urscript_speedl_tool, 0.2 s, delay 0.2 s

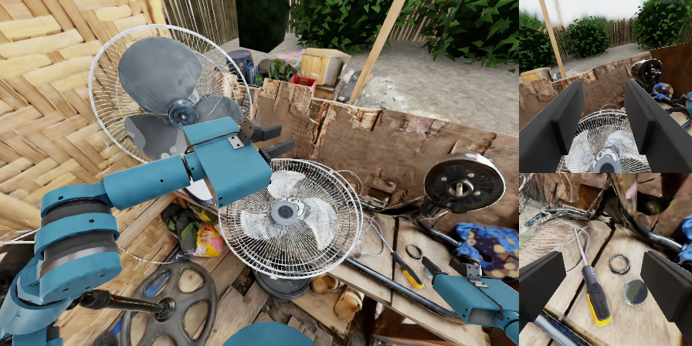R 477 585 132, 8 59 80, 99 0 -10, 65. L 26 209 261, 84 15 52, 50 13 -85, 34. Camera 727, -5 76 65, 100 7 0

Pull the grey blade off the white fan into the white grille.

speedl(in_tool([0.135, -0.142, -0.120, 0.27, 0.19, -0.17]), a=5) # right
rq_move(1) # right
speedl(in_tool([0.000, 0.000, 0.000, 0.00, 0.00, 0.00]), a=5) # left
rq_move(136) # left
